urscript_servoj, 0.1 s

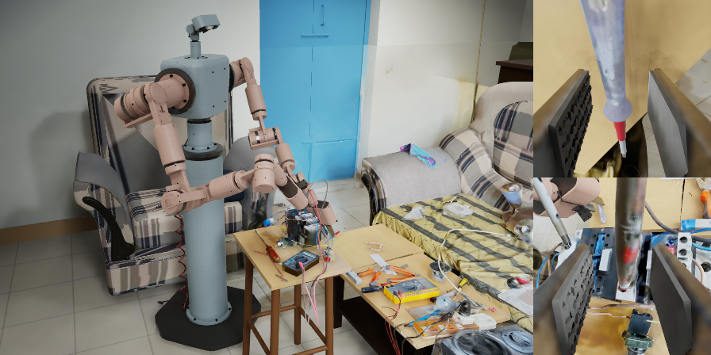R joints -66 75 96 -91 61 103 -34, 489 -191 333, 16 71 -68, 75 -54 -38, 31. L joints -116 -113 148 -25 17 67 44, 508 205 28, 31 33 -89, -90 39 -17, 31. Camera 903 -1678 991, -32 88 -34, 94 34 0
servoj([-1.1453, 1.3049, 1.6752, -1.5928, 1.0691, 1.8031, -0.5868]) # right
rq_move(159) # right
servoj([-2.0201, -1.9716, 2.5905, -0.4447, 0.2890, 1.1682, 0.7603]) # left
rq_move(160) # left

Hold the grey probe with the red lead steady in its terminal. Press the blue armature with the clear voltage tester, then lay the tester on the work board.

servoj([-1.1462, 1.3085, 1.6717, -1.5883, 1.0646, 1.7967, -0.5906]) # right
rq_move(160) # right
servoj([-2.0263, -1.9820, 2.5930, -0.4072, 0.2930, 1.1436, 0.7462]) # left
rq_move(163) # left
